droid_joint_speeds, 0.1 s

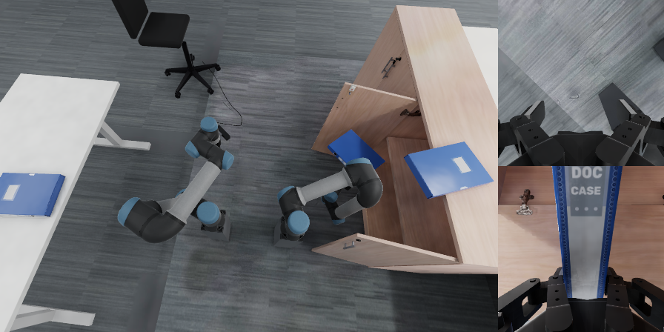R joints -248 -26 125 -280 -52 90, 457 -616 448, 87 -50 0, 0 -1 -100, 36. L joints -205 -117 117 -90 -89 17, 329 246 686, 1 1 -100, -67 -74 -1, 85. Camera -269 -6 1855, 41 4 -91, 11 -99 0

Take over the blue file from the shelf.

[-0.18, 0.09, 0.08, -0.19, 0.60, 0.02, 1.00, 0.00, 0.00, 0.00, 0.00, 0.00, 0.00, 0.00]
